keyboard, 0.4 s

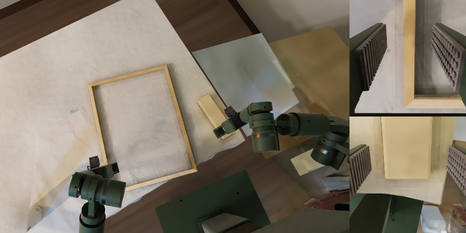R 189 1012 252, -6 99 10, 86 0 52, 67. L -239 1008 100, -5 98 19, 96 0 26, 41. Camera 1061, 0 96 28, 100 0 0

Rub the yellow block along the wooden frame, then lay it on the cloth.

R> d1 r35 s1 L> d1 r35 s2 z2
